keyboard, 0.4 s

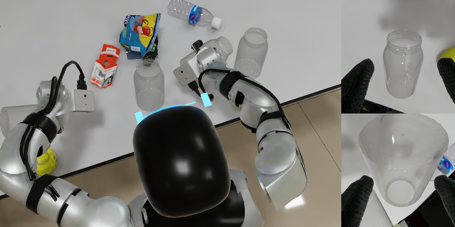R 95 903 727, 3 77 64, -55 -53 65, 73. L -275 861 531, -24 90 35, 11 39 -92, 73. Camera 967, 0 85 52, 100 0 0

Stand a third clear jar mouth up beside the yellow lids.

R> f1 w1 x7
